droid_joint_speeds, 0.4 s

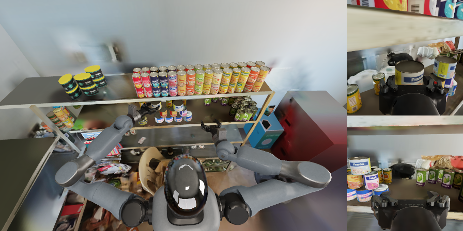R joints -100 -18 70 137 109 3 52, 539 -218 117, 96 9 -26, 9 -100 0, 94. L joints 132 25 -111 -99 -98 20 2, 667 149 169, 77 -58 -27, -60 -80 1, 70. Camera -127 27 923, 67 0 -74, -4 -100 -3

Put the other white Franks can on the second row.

[0.00, 0.00, 0.00, 0.00, 0.00, 0.00, 0.00, 0.08, 0.05, 0.28, -0.02, -0.07, -0.11, -0.07, -0.27, 0.43]
